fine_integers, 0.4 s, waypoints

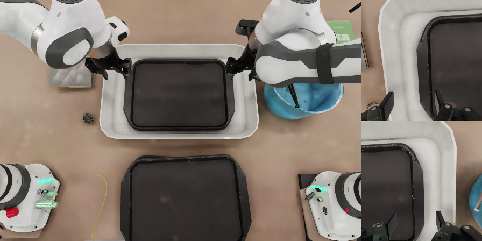R 374 -195 144, -2 9 -100, 3 -100 -9, 65. L 365 236 145, -3 0 -100, 1 -100 0, 65. Camera 1 3 860, 28 1 -96, 2 -100 0
37443,-19514,14362,-30464,-423,291,6487,36520,23553,14506,-31404,-83,404,6511

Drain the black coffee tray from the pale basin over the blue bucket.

36467,-17686,9375,-30380,-450,85,6476,35242,21812,9308,-31417,-384,-24,6539
